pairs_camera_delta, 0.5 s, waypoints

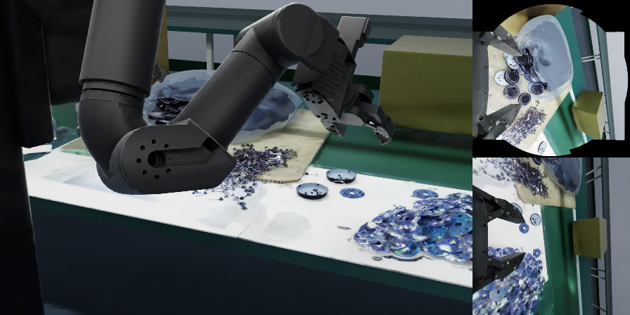R 235 -41 1041, 41 35 84, 85 18 -49, 72. L -189 -191 1380, 63 40 67, 61 29 -74, 108. Camera 485, 0 -94 -35

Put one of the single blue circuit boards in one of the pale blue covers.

R: position x=+5 y=+75 z=+136 rotation rx=-9.8 ry=+0.1 rz=+6.9 grip=-10
